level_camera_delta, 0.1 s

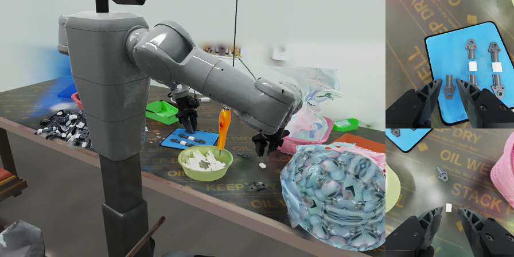R 271 571 1058, -11 95 29, 93 0 37, 35. L -3 607 1363, 28 94 -19, -56 0 -83, 30. Camera 626, 0 40 92, 100 0 0

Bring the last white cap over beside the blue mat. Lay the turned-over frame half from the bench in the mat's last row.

R500500500500500500501 L500493499500500500501
